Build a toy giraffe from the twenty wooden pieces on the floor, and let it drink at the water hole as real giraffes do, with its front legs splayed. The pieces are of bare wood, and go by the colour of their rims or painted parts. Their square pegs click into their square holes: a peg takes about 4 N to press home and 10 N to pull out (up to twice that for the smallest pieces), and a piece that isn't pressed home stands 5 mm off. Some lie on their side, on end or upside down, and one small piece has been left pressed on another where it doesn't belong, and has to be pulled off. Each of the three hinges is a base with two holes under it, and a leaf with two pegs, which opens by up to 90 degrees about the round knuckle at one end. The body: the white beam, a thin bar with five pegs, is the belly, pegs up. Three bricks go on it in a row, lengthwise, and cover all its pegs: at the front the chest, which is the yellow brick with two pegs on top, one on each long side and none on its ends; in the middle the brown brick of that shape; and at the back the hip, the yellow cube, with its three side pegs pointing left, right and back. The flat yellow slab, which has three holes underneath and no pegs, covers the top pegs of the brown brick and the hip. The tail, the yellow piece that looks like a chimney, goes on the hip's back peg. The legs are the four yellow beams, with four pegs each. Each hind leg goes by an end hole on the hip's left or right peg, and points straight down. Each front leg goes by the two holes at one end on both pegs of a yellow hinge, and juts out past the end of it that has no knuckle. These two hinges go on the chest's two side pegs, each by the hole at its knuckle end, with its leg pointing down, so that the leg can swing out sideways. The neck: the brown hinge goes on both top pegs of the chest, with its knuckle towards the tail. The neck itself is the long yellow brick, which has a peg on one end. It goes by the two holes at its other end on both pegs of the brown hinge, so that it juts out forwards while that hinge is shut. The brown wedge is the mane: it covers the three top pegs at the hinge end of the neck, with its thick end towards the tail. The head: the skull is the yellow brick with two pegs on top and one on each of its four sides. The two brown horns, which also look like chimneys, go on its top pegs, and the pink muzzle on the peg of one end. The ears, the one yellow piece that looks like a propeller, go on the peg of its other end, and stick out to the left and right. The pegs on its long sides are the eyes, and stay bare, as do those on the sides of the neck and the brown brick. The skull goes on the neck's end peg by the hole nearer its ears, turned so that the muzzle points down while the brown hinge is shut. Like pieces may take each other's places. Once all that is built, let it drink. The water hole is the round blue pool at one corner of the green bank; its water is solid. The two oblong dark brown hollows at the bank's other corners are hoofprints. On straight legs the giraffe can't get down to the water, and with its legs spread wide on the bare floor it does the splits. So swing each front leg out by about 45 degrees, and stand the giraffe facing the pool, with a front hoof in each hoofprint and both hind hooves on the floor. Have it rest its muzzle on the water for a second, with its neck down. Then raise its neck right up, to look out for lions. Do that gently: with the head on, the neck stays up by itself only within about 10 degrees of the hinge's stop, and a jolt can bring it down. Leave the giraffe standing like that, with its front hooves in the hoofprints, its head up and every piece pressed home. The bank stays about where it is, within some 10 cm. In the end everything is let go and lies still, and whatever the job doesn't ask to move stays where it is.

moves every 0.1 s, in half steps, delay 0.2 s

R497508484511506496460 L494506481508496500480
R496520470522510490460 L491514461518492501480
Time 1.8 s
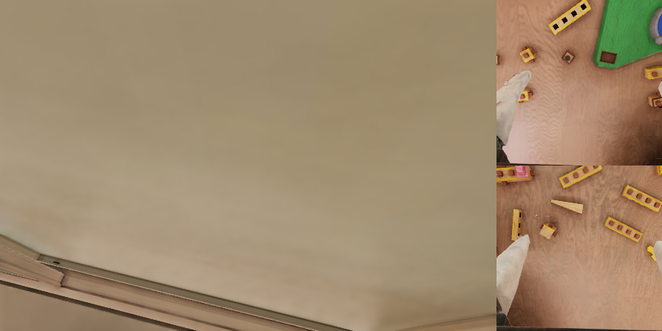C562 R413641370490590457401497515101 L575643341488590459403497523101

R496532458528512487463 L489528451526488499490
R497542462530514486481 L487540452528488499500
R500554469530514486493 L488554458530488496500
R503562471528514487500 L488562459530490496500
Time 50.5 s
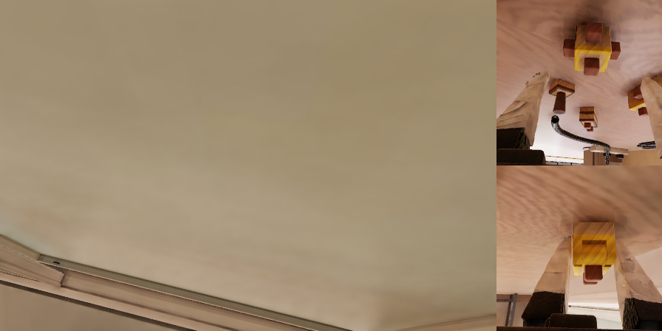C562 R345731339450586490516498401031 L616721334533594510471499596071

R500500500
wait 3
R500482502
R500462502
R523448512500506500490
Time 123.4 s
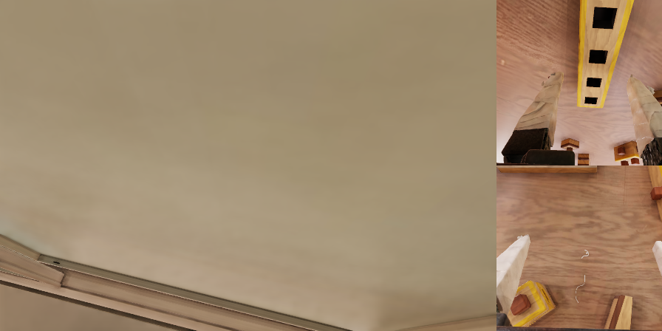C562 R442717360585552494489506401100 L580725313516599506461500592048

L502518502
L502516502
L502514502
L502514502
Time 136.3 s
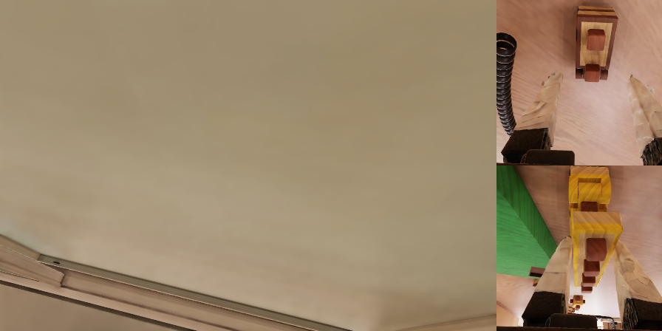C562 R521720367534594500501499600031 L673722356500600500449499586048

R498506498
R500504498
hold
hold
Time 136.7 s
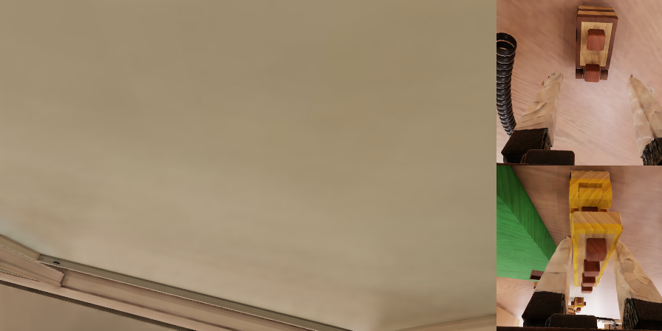C562 R521722367534594500501499600031 L673722356500600500449499586048

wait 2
R500496498
R501490496
R501492496
R500500498
hold
R500502498
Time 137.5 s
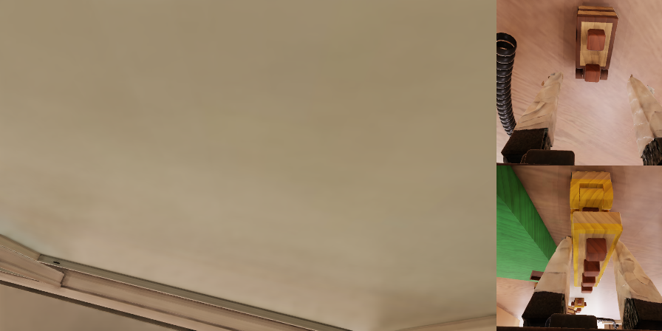C562 R521722366534594500501499600031 L673722356500600500449499586048

R500502500
hold
hold
hold
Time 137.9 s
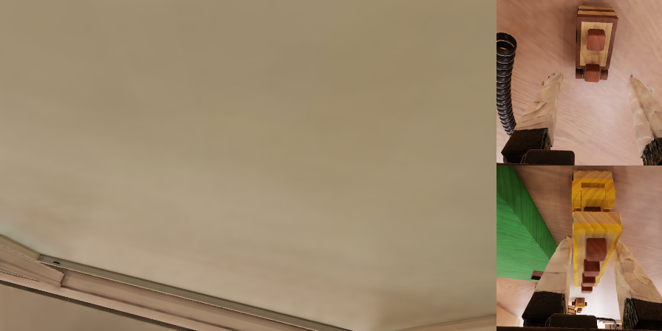C562 R521722366534594500502500600031 L673722356500600500449499586048

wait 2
R500500498
R500502498
hold
R500502500
R500504502
R500504500
R498504500
R498506502
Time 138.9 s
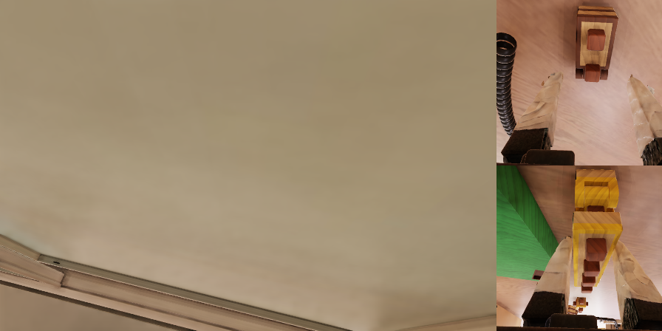C562 R521722365534594499502500600031 L673722356500600500449499586048

R498506502
R498508502
R498510502
R496514503
R494514503
R493514503
R493514505
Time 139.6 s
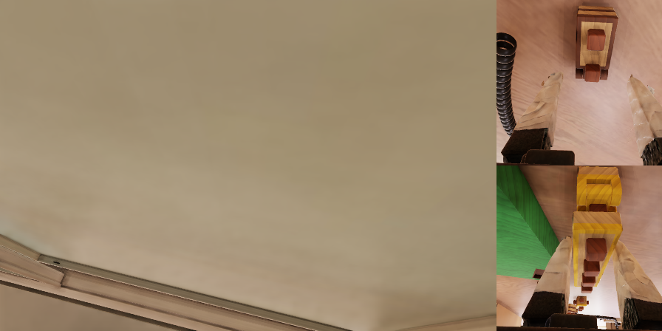C562 R522722365535594499502500600031 L673722356500600500449499586048

R493514505
R493514505
R493514505
R493514505
R493514505
R493514505
R493514505
R493514505
R493514505
R493512503
R494498503
R496482503
R498478500
R498480500
R502486500
R500492500
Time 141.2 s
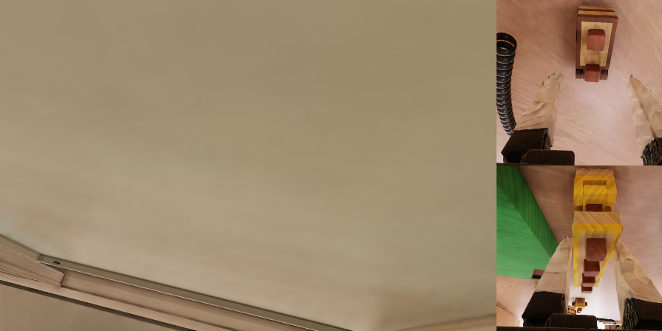C562 R521721366533594500501500600031 L673722356500600500449499586048

R498496502
R498496502
hold
hold
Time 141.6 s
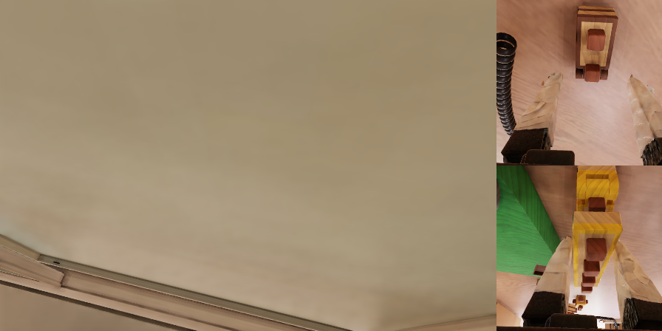C562 R521719365533594500501500600031 L673722356500600500449499586048

hold
hold
hold
hold
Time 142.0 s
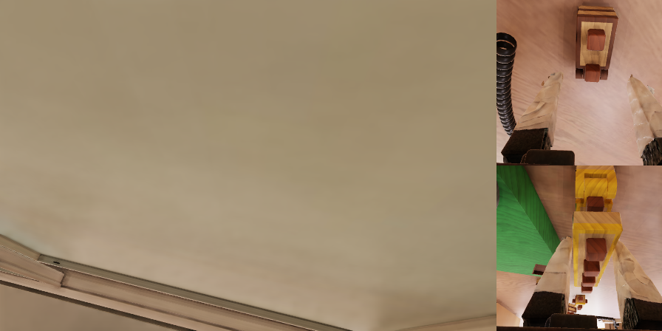C562 R521719366533594500501500600031 L673722356500600500449499586048

R498506502
R497510507502502500490
R494514509
R495512507
R495514507
R499514504
R500512502
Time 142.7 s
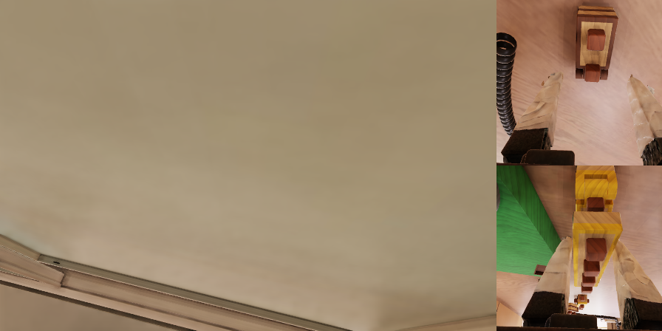C562 R521720366534594500503500600031 L673722356500600500449499586048

R500510502
R500508500
R500506502
R500504500
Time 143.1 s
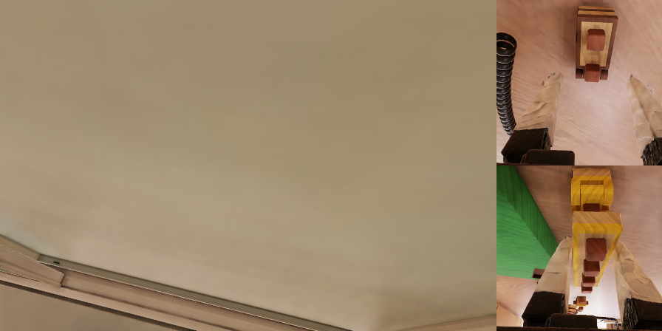C562 R521721366534594500503499600031 L673722356500600500449499586048

R500504500
R500504500
R500504500
hold
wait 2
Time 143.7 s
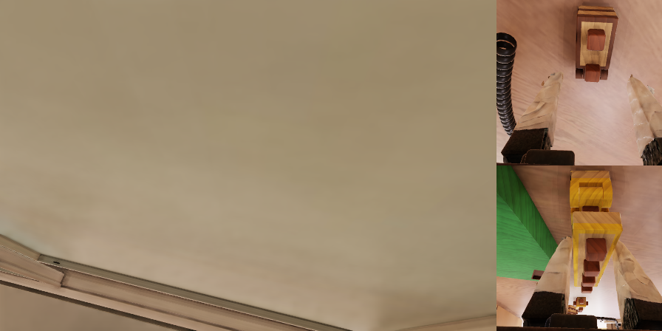C562 R521721366534594500503499600031 L673722356500600500449499586048

R502496498
R504492497
R502496498
R500502498
hold
R502502498
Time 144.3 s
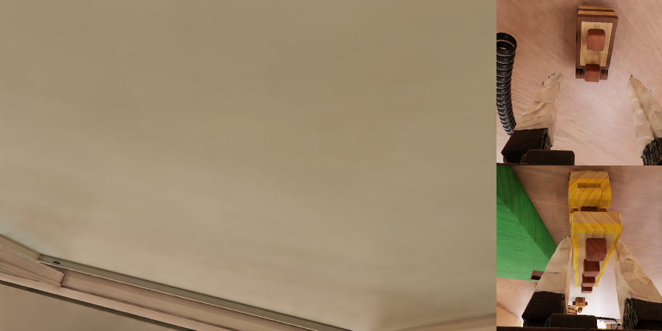C562 R521721366534594500503499600031 L673722356500600500449499586048

hold
R500502500
hold
hold
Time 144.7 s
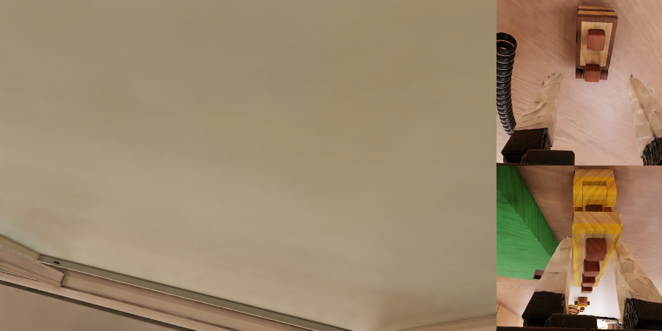C562 R521721366534594500503499600031 L673722356500600500449499586048

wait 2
R500500502502498502490
R500502502
hold
R500502500
R500504502
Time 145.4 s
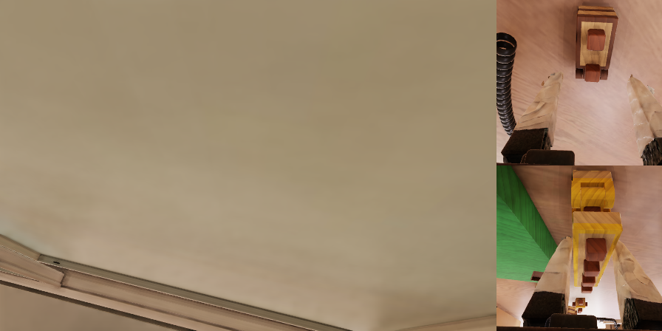C562 R521722366533594501502498600031 L673722356500600500449499586048

R500504500
R498506500
R496506503
R496506503
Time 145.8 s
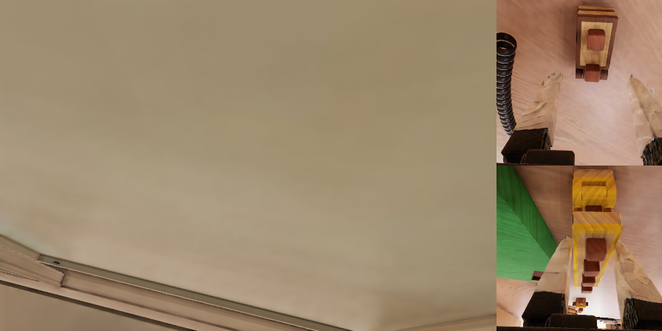C562 R522722366534594501502498600031 L673722356500600500449499586048

R496508503
R496512503
R494514503
R493514503
R491514504
R489514504
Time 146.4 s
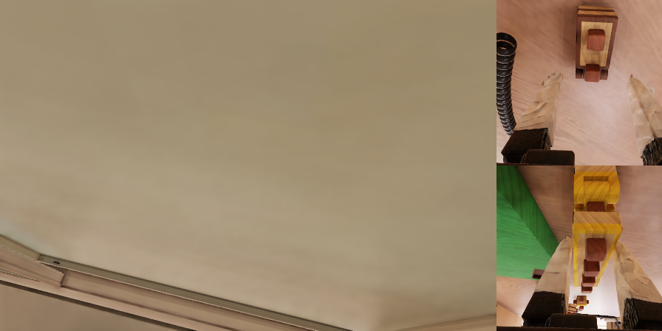C562 R523722365535594501502498600031 L673722356500600500449499586048

R489514506
R489514504
R489514504
R489514506
R489514506
R489514504
R489514506
R489514506
R489514506
R489514506
R491498504
R494484501500500502490
R496478499
R498478502
R502482498
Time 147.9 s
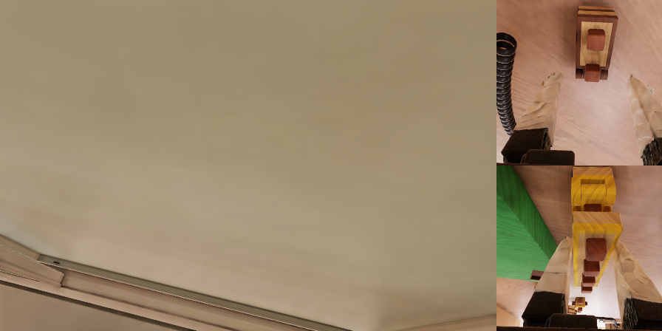C562 R522722366534594501502498600031 L673722356500600500449499586048

R504488497
R501494496
R502494498
R502494498
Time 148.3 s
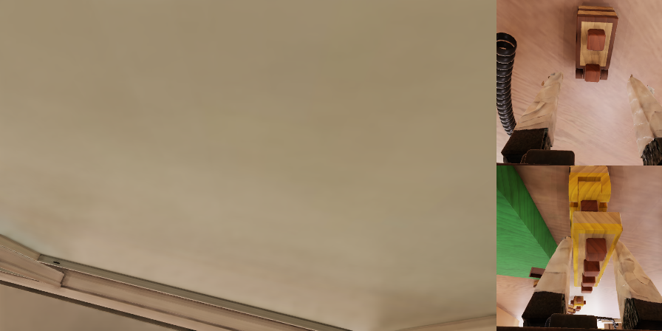C562 R521720367533594501501498600031 L673722356500600500449499586048

R502494498
R502494498
R502496498
hold
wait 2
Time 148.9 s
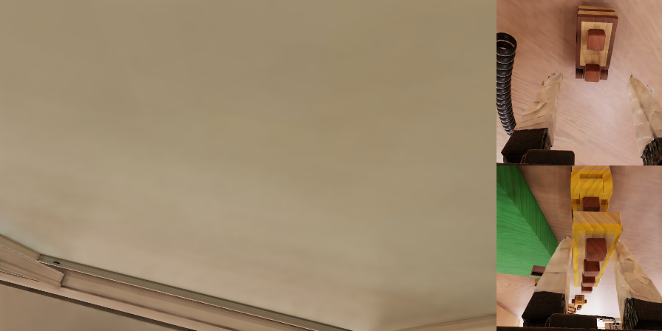C562 R521719366533594501502498600031 L673722356500600500449499586048

R498506500
R494510501498500502490
R492514501
R496514503
R498514502
R497512505
R498510500
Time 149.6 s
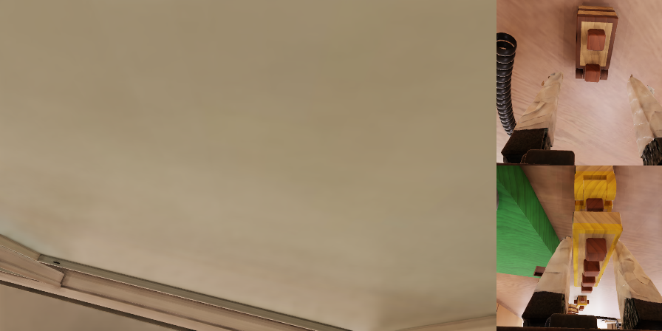C562 R521720366533594500503499600031 L673722356500600500449499586048

R500508500
R500506500
R500504502
R500504502
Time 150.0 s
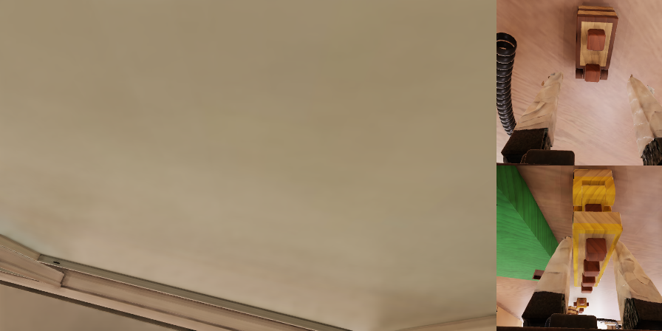C562 R521721366533595500503499600031 L673722356500600500449499586048

R500504502
hold
hold
hold
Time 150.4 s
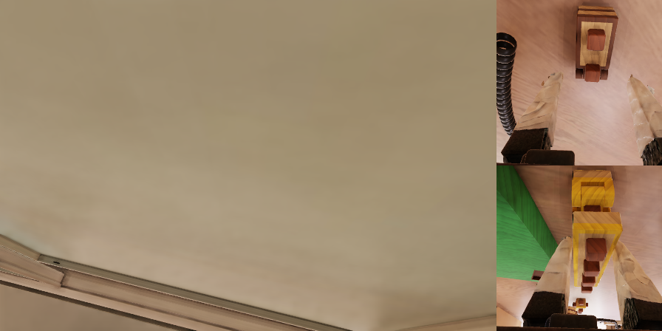C562 R521721366533594500502499600031 L673722356500600500449499586048

hold
R500502500
R500504502
hold
R500504500
hold
R500504500
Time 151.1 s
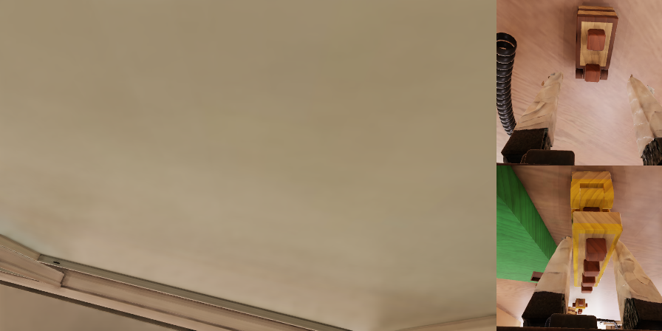C562 R521722366533594500502499600031 L673722356500600500449499586048

R500506500
R500506500
R498508500
R496508503
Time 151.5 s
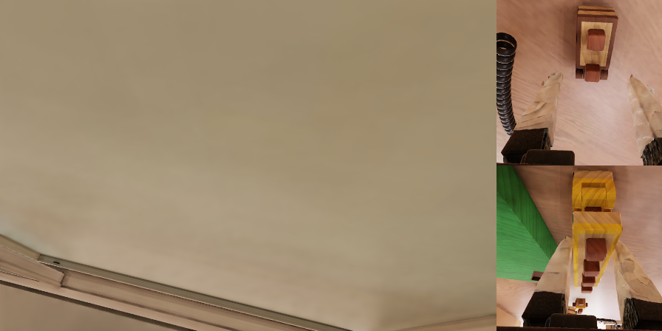C562 R522722366533594500502499600031 L673722356500600500449499586048

R494512503
R493514503
R491514504
R489514504
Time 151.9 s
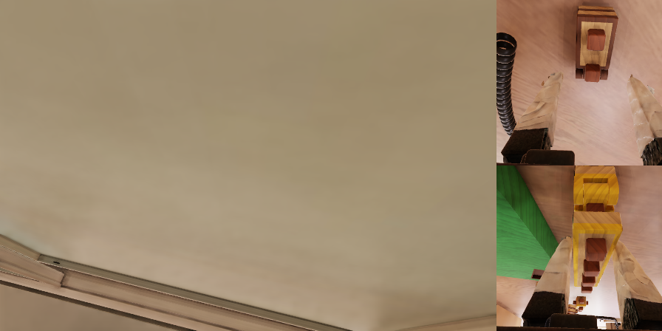C562 R522722366535594500502499600031 L673722356500600500449499586048

R489514504
R489514504
R489514504
R489514504
R489514504
R489514504
R489514504
R487514505
R487514505
R487514505
R487514505
R489498504
R493484503
R492480501
R498476500
R502482498
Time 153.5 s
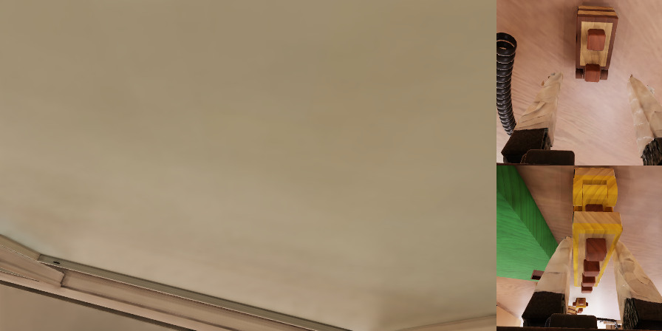C562 R522722366533594500502499600031 L673722356500600500449499586048

R506484497
R506488499
R504490499
R504490499
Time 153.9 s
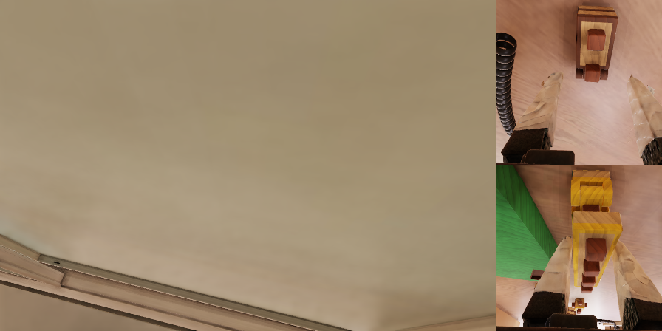C562 R521721366532595500502499600031 L673722356500600500449499586048

R504490499
R502492500
R500494500
hold
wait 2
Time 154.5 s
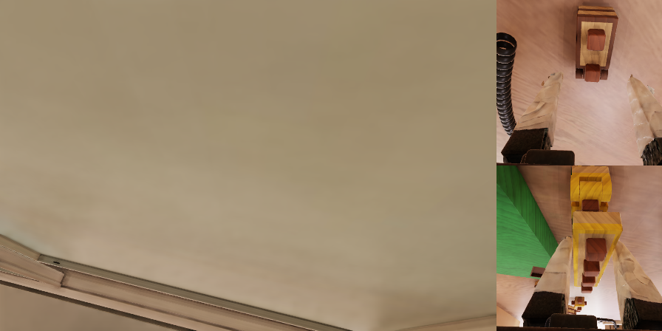C562 R521719366532595501502499600031 L673722356500600500449499586048

hold
R500506500502502500490
R498512500
R496514501
R500510498
R498512498
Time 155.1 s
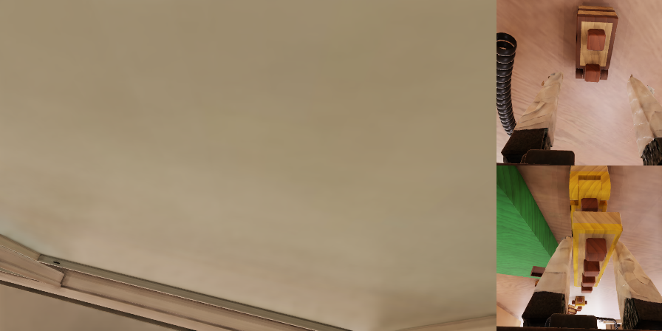C562 R521719366533594501502498600031 L673722356500600500449499586048

R500510500
R500510502
R500508500
R500506500
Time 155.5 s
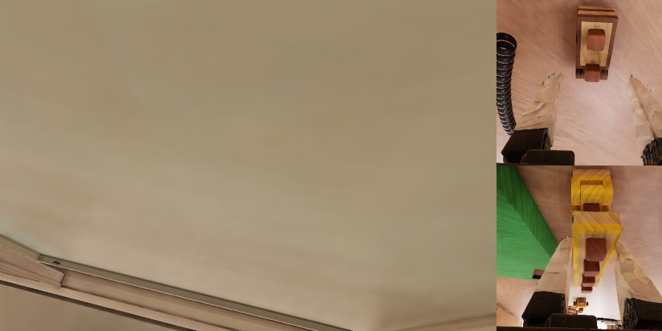C562 R521720366533594501503498600031 L673722356500600500449499586048

R500506500
R500504500
R500504500
hold
hold
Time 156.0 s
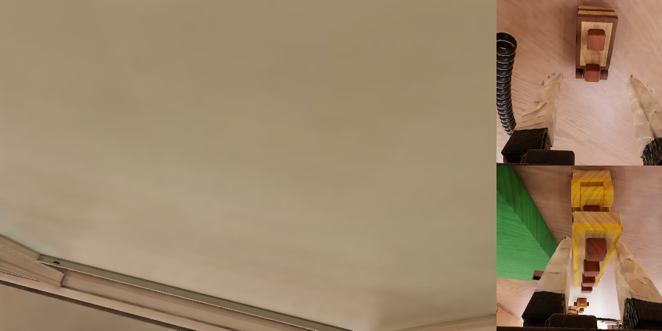C562 R521721366533594501503498600031 L673722356500600500449499586048

R502502500
hold
R502502502
R500504502
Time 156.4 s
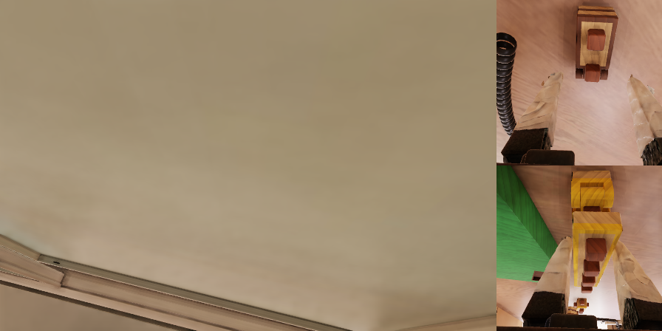C562 R521721366533594501503498600031 L673722356500600500449499586048

R500504502
R500504500
R500504500
R500506500
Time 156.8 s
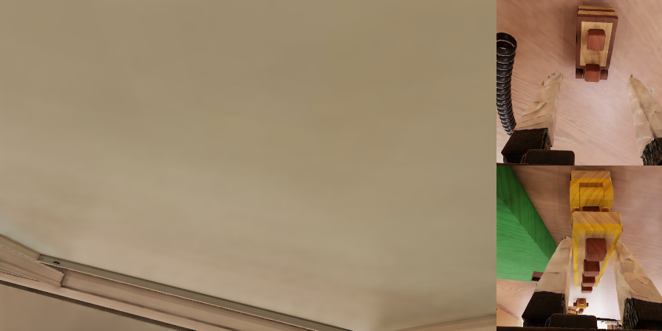C562 R521722366533594501503498600031 L673722356500600500449499586048

R498506500
R496508503
R496508503
R494510503
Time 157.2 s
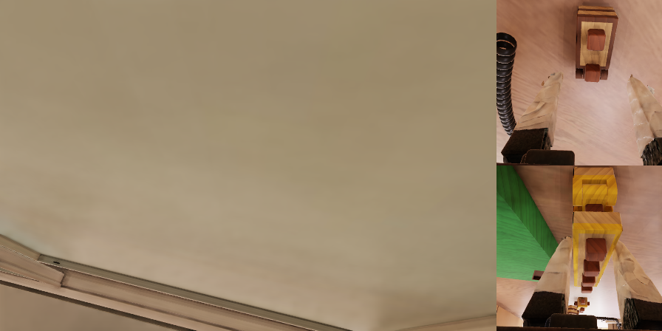C562 R522722366534594500503498600031 L673722356500600500449499586048

R493512503
R493516503
R493516503
R489514504
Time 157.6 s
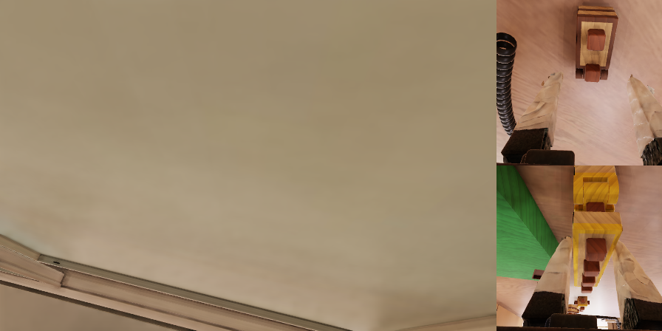C562 R523722366535594500503499600031 L673722356500600500449499586048

R487514505
R487514505
R487514507
R487514507
R487514505
R487514505
R487514507
R487514505
R487514505
R487514505
R487514505
R491500504
R493484503
R492480501
R498476502
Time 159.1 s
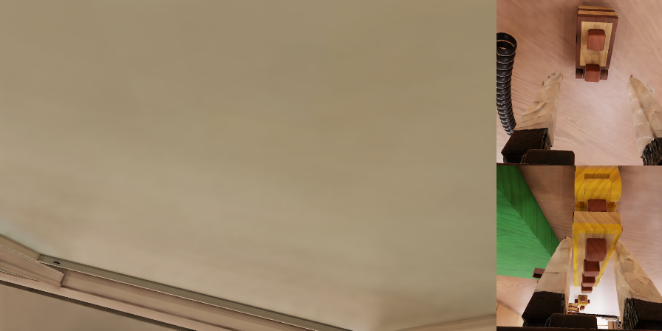C562 R523722365534594500503499600031 L673722356500600500449499586048

R502482498
R506484497
R506488499
R504490499
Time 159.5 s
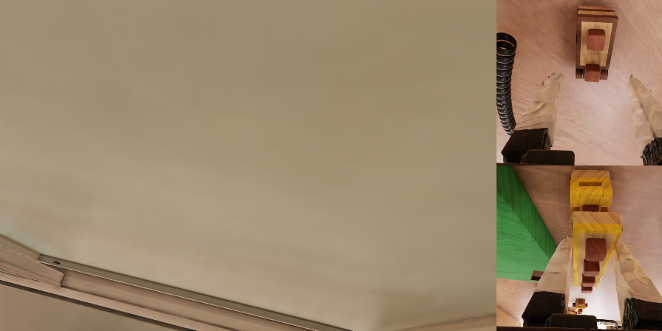C562 R521721366532595501502498600031 L673722356500600500449499586048

R504490499
R504490499
R504492499
R502496500
hold
